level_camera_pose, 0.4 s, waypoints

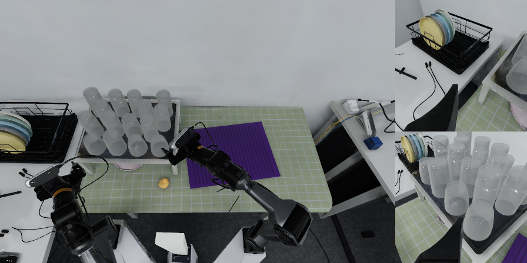R -75 733 399, -70 44 56, 62 1 78, 90. L -457 743 278, -53 46 71, 80 0 60, 91. Camera 1084, 2 86 52, 100 -2 0
R481683350430544556562501578090 L386686320447546571580500560091

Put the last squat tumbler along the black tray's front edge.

done
